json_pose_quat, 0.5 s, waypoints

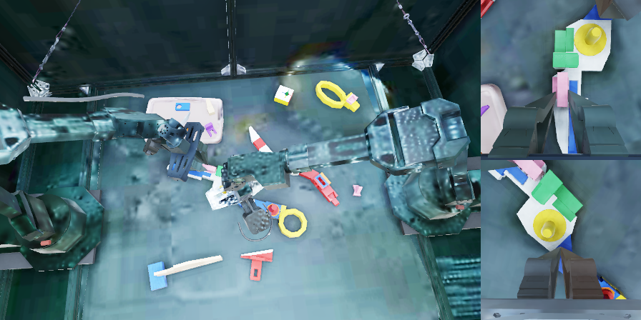R 43 22 26, 2 1 -100, 37 -93 -1, 0. L 129 103 37, -10 -34 -94, -94 34 -2, 16. Camera -168 27 795, 37 -3 -93, -9 -100 -1
{"right": {"position": [0.043, 0.022, 0.026], "rotation": [0.005, -0.982, -0.191, -0.009], "gripper": 0.000}, "left": {"position": [0.129, 0.103, 0.037], "rotation": [0.141, 0.564, -0.807, 0.110], "gripper": 0.016}}

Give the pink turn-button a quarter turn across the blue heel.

{"right": {"position": [0.041, 0.017, 0.015], "rotation": [-0.003, -0.983, -0.182, -0.003]}, "left": {"position": [0.128, 0.104, 0.030], "rotation": [0.137, 0.558, -0.812, 0.098], "gripper": 0.000}}
